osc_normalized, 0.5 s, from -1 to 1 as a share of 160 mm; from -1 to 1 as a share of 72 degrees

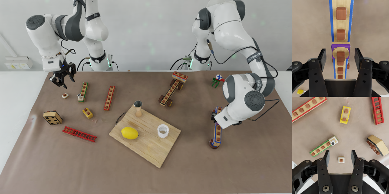R 458 -443 220, 0 0 -100, 82 -57 0, 50. L 622 356 92, -27 7 -96, -29 -96 1, 53. Camera 1043 -50 897, -59 1 -81, 1 100 1

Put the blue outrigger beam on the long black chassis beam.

[0.000, 0.000, 0.000, 0.000, 0.000, 0.000, -0.15, -0.006, 0.001, -0.005, 0.000, 0.000, 0.000, -0.21]
